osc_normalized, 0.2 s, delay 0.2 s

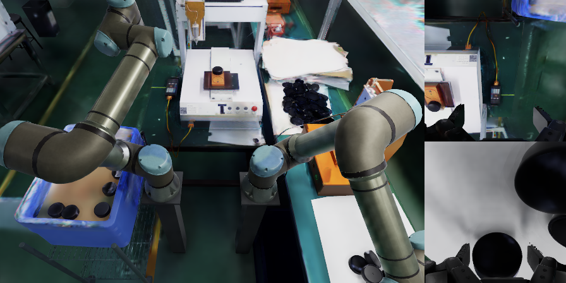R -274 -679 35, 58 -13 -81, 22 98 0, 75. L 377 271 436, 47 1 -88, 0 100 2, 88. Camera -562 -6 998, 64 0 -76, 1 -100 1

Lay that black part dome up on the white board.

[-0.004, 0.000, 0.000, -0.010, -0.016, -0.002, 0.21, 0.000, 0.000, 0.000, 0.000, 0.000, 0.000, -1.00]
